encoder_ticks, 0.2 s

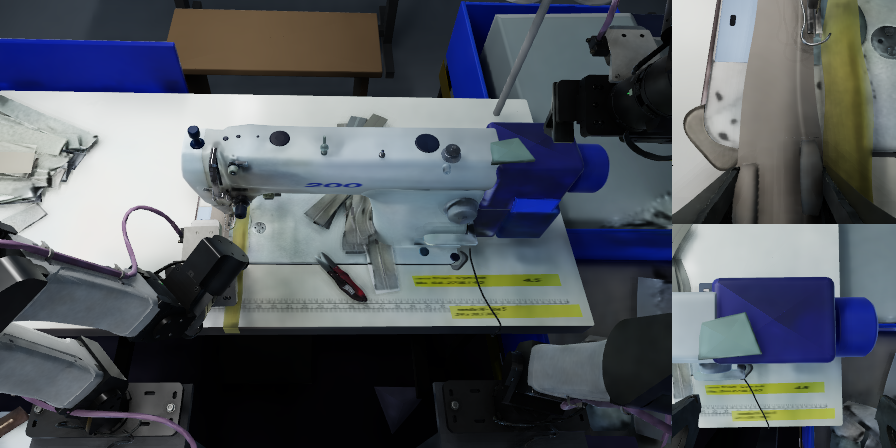R joints -14 75 91 -79 -5 -12, 276 -337 318, 47 -2 -88, -1 -100 2, 90. L joints -46 81 12 11 -29 -40, 224 172 15, 66 1 -75, 4 -100 2, 39. Camera -134 -1 758, 52 -4 -85, -2 -100 4
1891,2902,3088,1149,1990,1911,90,1529,2973,2184,2168,1718,1597,39

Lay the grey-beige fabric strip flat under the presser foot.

1891,2902,3088,1149,1990,1911,90,1495,2997,2214,2133,1690,1561,34
